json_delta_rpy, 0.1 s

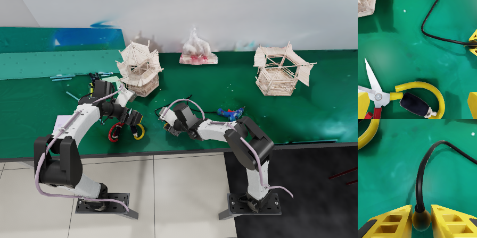R 352 51 34, 42 59 -69, 87 -47 13, 16. L 363 210 114, 35 -46 -81, -58 -79 20, 93. Camera -112 -1 929, 48 0 -88, 0 -100 0

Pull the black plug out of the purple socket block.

{"right": {"position": {"x": 0.2, "y": 0.1, "z": 0.6}, "rotation": {"roll": 0.1, "pitch": 0.0, "yaw": -0.1}, "grip": 0.50}, "left": {"position": {"x": 2.3, "y": 5.2, "z": -4.3}, "rotation": {"roll": 1.6, "pitch": 0.8, "yaw": 3.8}, "grip": 1.00}}
